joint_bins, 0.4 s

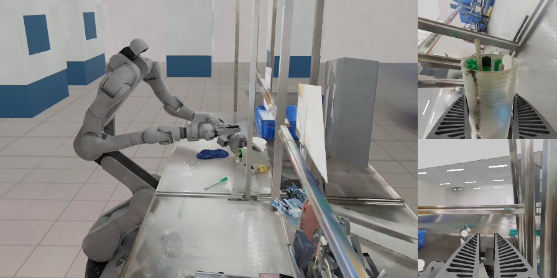R joints -88 -1 -8 -142 -3 -11 6, 511 -115 290, 97 22 4, 22 -97 -2, 28. L joints 37 36 40 -99 46 -6 -14, 604 -66 119, 66 -70 -28, -31 8 -95, 95. Camera 557 -1764 837, -10 93 -34, 99 11 0

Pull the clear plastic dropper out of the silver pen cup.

128 128 128 128 128 128 128 64 122 117 126 182 91 77 164 192
